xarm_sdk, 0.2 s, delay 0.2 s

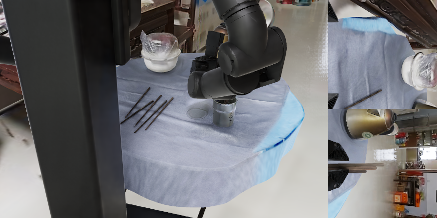R 365 -298 203, 92 -31 -23, -32 -95 0, 16. L 256 231 127, 80 -10 -60, -15 -99 -3, 108. Camera -816 -412 729, 81 26 -52, 31 -95 0
right.set_servo_cartesian([365.4, -297.6, 202.6, 179.0, -76.8, -17.4])
right.set_gripper_position(128)
left.set_servo_cartesian([255.8, 230.7, 127.2, -177.4, -53.3, -10.7])
left.set_gripper_position(850)

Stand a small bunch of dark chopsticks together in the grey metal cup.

right.set_servo_cartesian([365.2, -296.1, 194.8, 179.7, -77.0, -17.9])
right.set_gripper_position(0)
